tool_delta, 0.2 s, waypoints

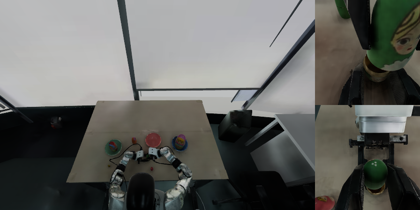R -57 1005 338, -83 56 -1, -1 1 100, 26. L -55 1061 342, 91 40 1, 2 -1 -100, 28. Camera 1077, 1 76 65, 100 -2 0

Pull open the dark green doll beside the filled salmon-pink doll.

R507502495500500500489 L498502496501500499488
